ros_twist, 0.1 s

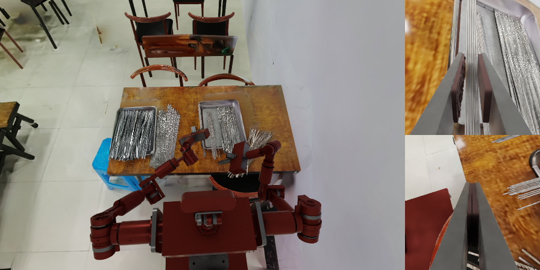R 363 -106 147, 15 66 -73, 95 -29 -8, 0. L 593 -7 123, 71 -30 -64, 1 -90 44, 11. Camera -113 23 1287, 50 -3 -87, -6 -100 0

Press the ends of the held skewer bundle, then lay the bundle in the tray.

right_twist: {linear: {x: 0.015, y: 0.234, z: -0.115}, angular: {x: 0.15, y: -0.32, z: 0.73}}
right_gripper: {position: 0.000}
left_twist: {linear: {x: 0.000, y: 0.000, z: 0.000}, angular: {x: 0.00, y: 0.00, z: 0.00}}
left_gripper: {position: 0.000}
